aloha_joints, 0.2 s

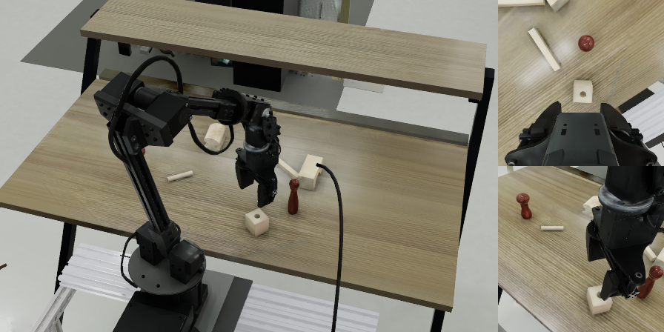R joints -20 -15 46 0 57 17, 189 -72 87, 0 0 -100, -62 -79 0, 44. Camera -591 -293 839, 73 22 -65, 28 -96 0
[-0.341, -0.254, 0.809, 0.005, 0.989, 0.297, 0.86]

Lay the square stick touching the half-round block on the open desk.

[-0.288, -0.206, 0.672, -0.004, 1.101, 0.214, 0.88]
